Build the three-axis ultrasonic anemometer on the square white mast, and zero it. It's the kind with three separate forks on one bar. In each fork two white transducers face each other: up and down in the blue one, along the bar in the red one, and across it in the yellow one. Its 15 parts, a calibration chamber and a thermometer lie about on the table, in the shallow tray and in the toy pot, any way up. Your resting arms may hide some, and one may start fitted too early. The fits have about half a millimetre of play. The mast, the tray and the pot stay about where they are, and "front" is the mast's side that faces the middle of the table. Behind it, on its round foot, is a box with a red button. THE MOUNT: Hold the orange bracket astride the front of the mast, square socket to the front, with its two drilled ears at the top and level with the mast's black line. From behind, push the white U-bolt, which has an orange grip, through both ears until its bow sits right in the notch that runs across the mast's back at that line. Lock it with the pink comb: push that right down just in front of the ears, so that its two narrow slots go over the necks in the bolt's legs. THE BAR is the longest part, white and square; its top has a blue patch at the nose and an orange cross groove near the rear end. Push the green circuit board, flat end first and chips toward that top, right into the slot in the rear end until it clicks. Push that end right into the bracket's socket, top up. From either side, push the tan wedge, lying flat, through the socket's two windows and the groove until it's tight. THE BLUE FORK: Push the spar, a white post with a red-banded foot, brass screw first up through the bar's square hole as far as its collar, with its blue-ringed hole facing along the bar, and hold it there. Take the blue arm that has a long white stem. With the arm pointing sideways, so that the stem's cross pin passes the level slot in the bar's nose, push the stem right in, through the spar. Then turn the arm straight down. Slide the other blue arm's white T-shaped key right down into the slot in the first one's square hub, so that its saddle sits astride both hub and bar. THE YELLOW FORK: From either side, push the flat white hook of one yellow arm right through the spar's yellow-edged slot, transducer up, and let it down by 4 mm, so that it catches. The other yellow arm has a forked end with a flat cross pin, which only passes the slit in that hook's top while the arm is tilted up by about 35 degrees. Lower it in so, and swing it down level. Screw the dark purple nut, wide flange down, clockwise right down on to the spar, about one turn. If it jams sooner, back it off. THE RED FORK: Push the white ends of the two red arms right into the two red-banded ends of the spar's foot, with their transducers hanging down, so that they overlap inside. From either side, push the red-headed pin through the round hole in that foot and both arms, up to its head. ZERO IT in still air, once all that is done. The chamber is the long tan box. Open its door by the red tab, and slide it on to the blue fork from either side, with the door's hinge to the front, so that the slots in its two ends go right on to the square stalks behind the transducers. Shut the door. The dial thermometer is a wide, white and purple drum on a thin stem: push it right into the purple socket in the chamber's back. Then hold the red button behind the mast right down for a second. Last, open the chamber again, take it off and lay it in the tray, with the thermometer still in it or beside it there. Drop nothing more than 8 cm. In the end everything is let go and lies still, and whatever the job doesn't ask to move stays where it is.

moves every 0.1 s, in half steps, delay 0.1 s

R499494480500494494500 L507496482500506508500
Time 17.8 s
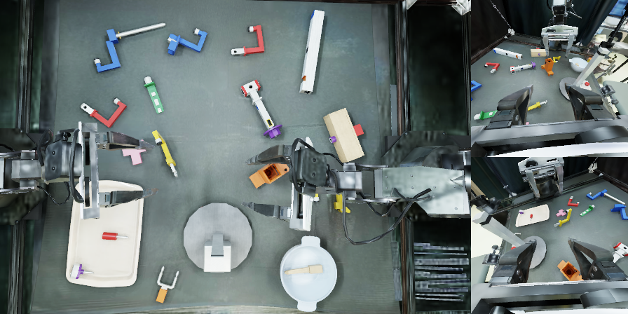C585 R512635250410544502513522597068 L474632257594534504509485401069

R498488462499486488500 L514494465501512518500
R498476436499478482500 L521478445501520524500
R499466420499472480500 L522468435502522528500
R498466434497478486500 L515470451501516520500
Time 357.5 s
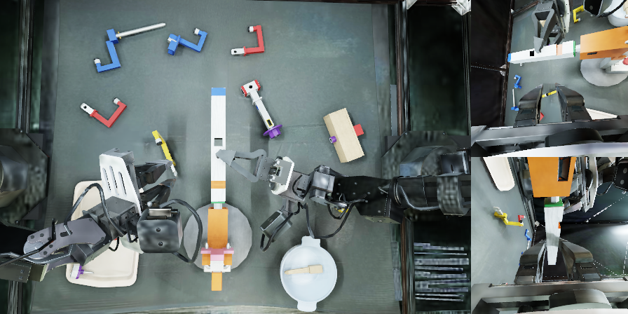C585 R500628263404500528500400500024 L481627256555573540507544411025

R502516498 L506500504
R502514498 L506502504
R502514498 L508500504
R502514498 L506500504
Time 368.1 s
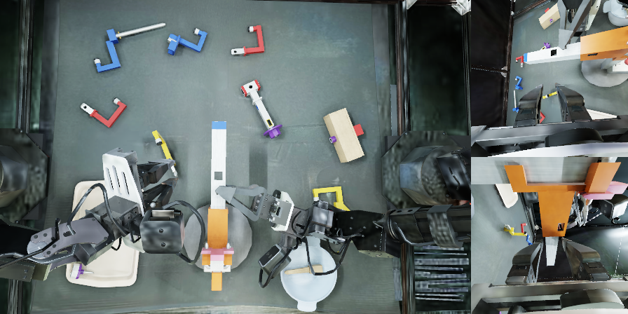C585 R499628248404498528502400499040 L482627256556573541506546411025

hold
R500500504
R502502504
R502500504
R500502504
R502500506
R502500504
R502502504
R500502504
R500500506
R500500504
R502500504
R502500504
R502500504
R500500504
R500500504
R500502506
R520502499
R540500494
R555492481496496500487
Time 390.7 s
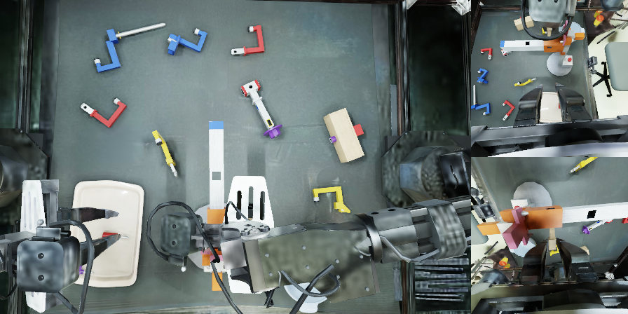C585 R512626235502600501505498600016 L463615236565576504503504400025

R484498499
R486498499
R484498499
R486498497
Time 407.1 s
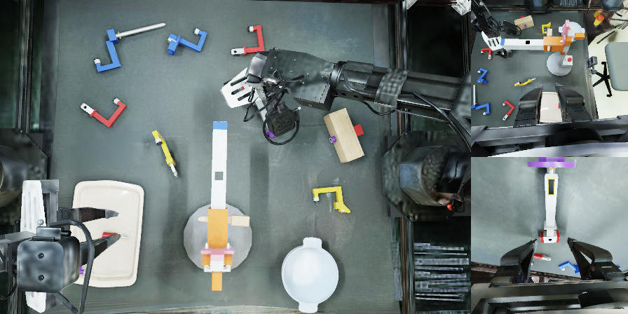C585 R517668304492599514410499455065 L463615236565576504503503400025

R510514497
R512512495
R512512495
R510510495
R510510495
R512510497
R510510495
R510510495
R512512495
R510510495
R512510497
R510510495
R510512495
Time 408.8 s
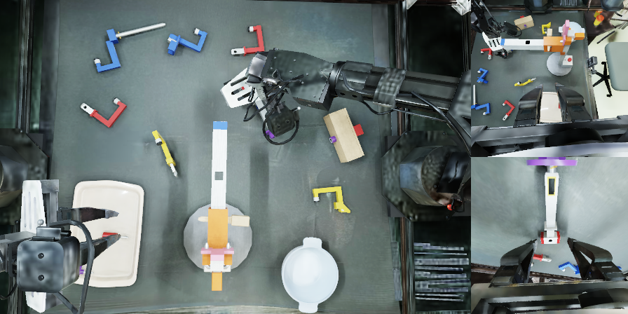C585 R517669305492599514410499456065 L463615236565576504503503400025

R510510495
R510510497
R510508497
R510510497
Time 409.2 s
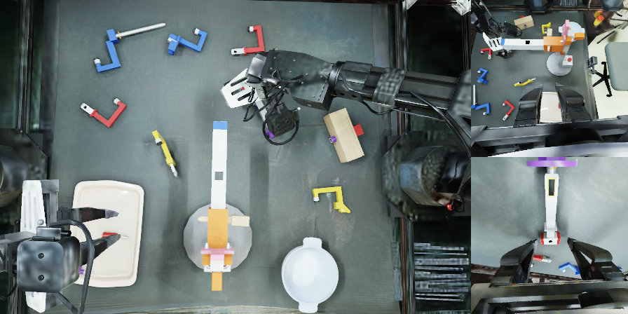C585 R518669304492599514410499456065 L463615236565576504503503400025

R510508497
R508508498
R508506496
R508508498
R508506498
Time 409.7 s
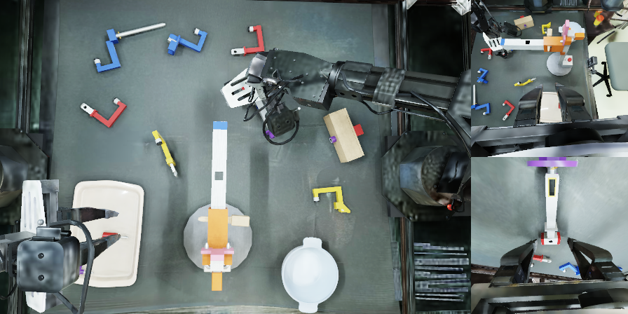C585 R518669304492599514410499456065 L463615236565576504503503400025

R508506498
R508506498
R508506498
R508508496
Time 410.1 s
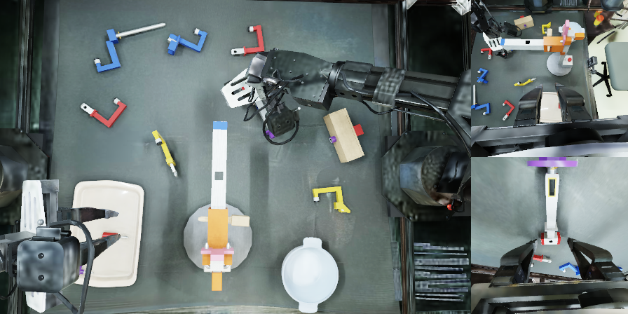C585 R518669304492599514410499456065 L463615236565576504503503400025

R508508496
R508506498
R506506498
R506506498
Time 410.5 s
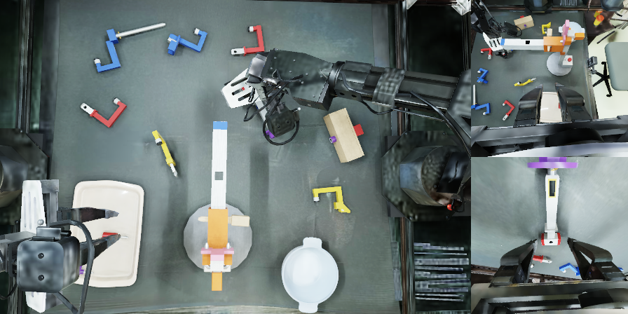C585 R518670304492599513410499456065 L463615236565576504503503400025

R506504498
R506506498
R506506498
R504504500
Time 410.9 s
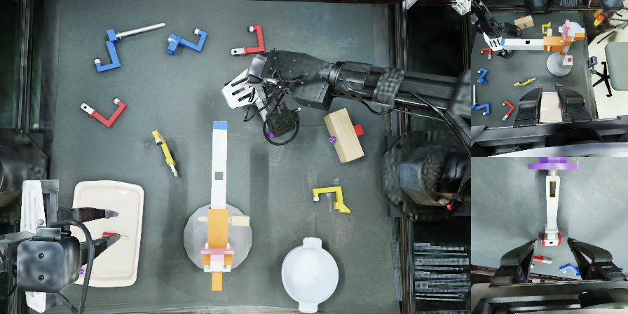C585 R518670304493599513410499456065 L463615236565576504503503400025

hold
hold
R502500500500500498460
R500500500500500498460
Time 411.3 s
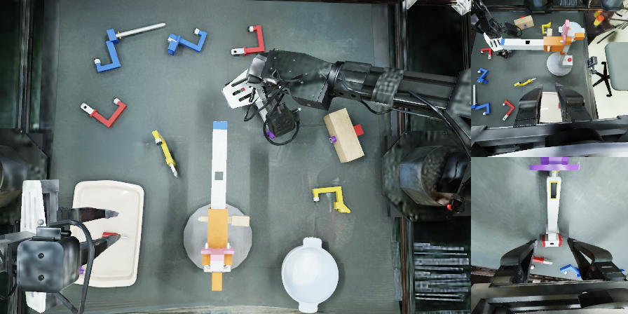C585 R519671304493599513410499456059 L463615236565576504503503400025

R500498500500500500460
R498498500500500500461
R496498500502500500461
R498498500502500500461
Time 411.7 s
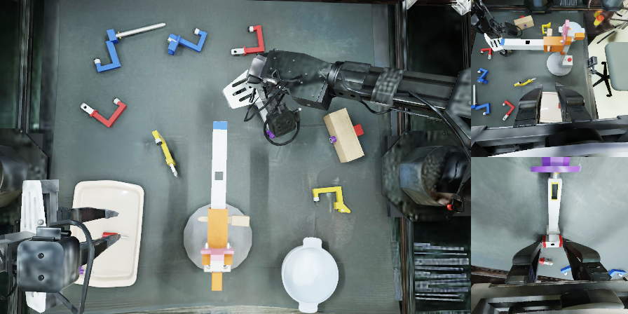C585 R519671304494599512410500456039 L463615236565576504503503400025

hold
hold
hold
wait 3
R498480500 L509496510510504503519
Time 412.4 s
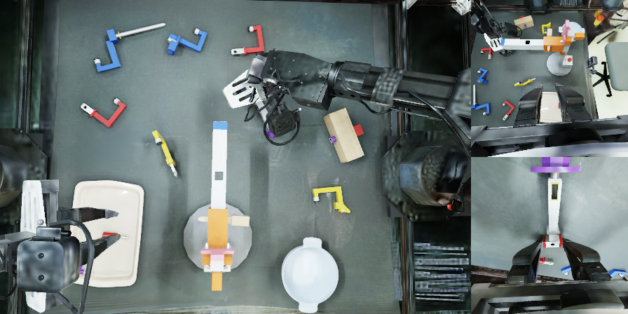C585 R519671304494599513410500457039 L463615236565576504503503400025

R498462500 L519492519519510509519
R506448506502510508490 L528486530527514514511
R513440509505520516490 L534484540529514516500
R527452514505530520490 L535486542529516518500
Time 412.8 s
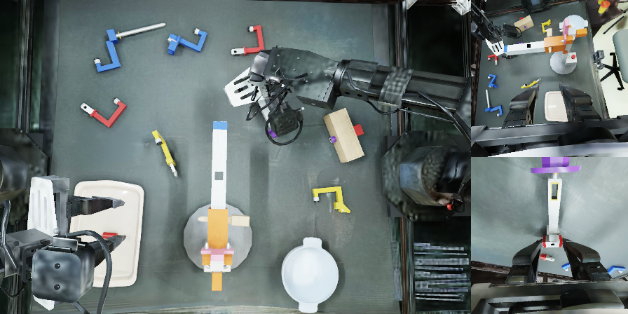C585 R520666304494599513408500460039 L466614238561579509494516401044

R537466520505536520490 L535486542527518520500
R541474520505538522490 L533486542525520521500
R541476516505538522490 L533488544525520523500
R539476514503538524490 L531488544523522523500
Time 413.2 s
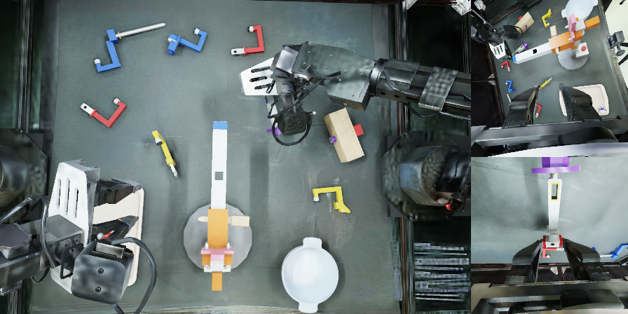C585 R526660306486597519403490480039 L472612245553583516477532408044

R539476514503538524490 L531488542519522523500
R539478514502538526490 L529490546517522523500
R537480512501538524490 L529490546517524523500
R533480510502536526490 L527494547515526525500
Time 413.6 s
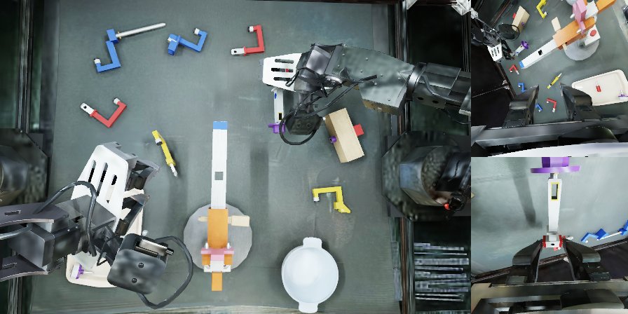C585 R533657308477594525403476503039 L477611253543588520457539419044

R531480508502536526490 L527492545513526523500
R526482506500536526490 L525494549509526523500
R527484508498536528490 L523494549507528524500
R522484507498534528490 L521494551507528524500
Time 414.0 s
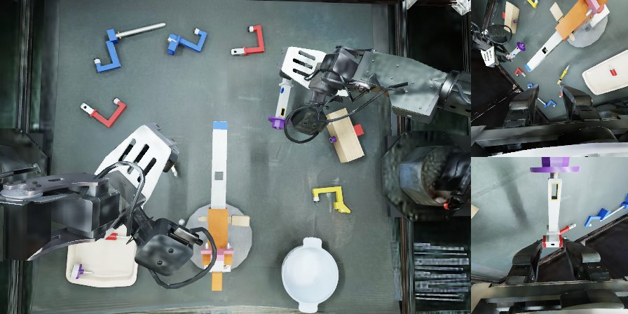C585 R538653309469590531411461523039 L482611260532592521436537433044

R518484507498534530490 L521496549505530522500
R512486505496534530490 L521496549503530522500
R510488503494532530490 L519498549501530522500
R504490504494530530490 L517496549499532520500
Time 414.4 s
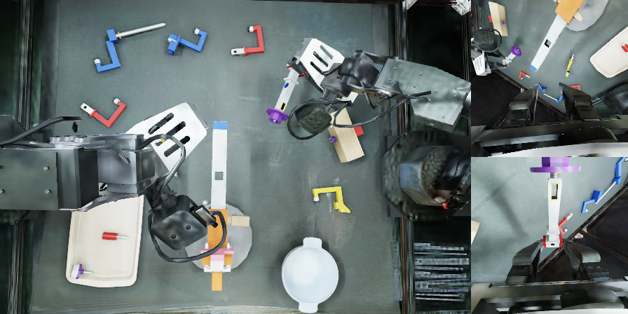C585 R541650310460584536426447541039 L486612269522596519418529450044

R500492504492530533490 L513498551497532520500
R494494502490528533490 L513498551497532518500
R488494503488528535490 L511498551495534516500
R482498501486528535490 L509500552493534514500
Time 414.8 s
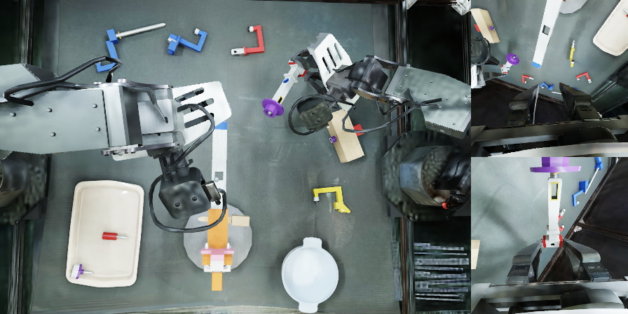C585 R541648310451578540445437555039 L490613278513598515406517470044

R478498499486526535490 L507500552493534514500
R472502500484522535490 L505500552493534514500
R466506498484520535490 L505500550491536513500
R460508496480520537490 L501500550489536511500
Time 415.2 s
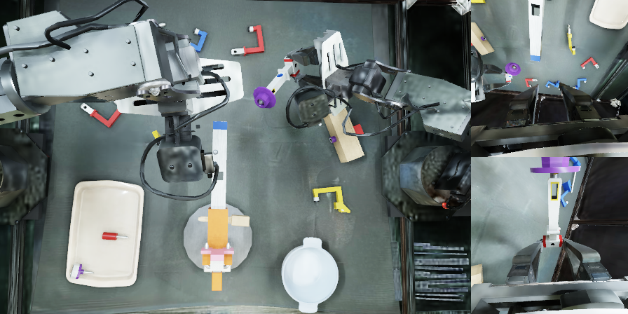C585 R537647310441569541469433567039 L492615286506599509400507493044

R458510494478520537490 L501502550486536509500
R449510491478516537490 L499500548488532507500
R443512487476512535490 L496498542488528507500
R441516483476510533490 L495494524492516502500
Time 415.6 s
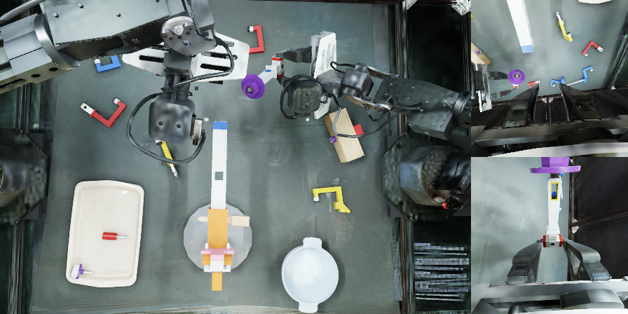C585 R529649309431560541492438578039 L493617295500600502401500516044

R435514486476508535490 L494492508496506500500
R427506486474506538490 L496488500
R425506484474506538490 L496488498
R423506482472504536490 L496488498
